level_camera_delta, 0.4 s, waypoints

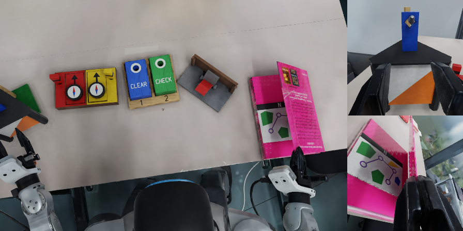R 301 796 95, 15 23 96, 65 -76 8, 2. L -385 754 125, -47 -3 88, 88 -1 47, 43. Camera 921, 0 97 23, 100 0 0

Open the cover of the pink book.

R524477504497500524498 L500500500500500500501
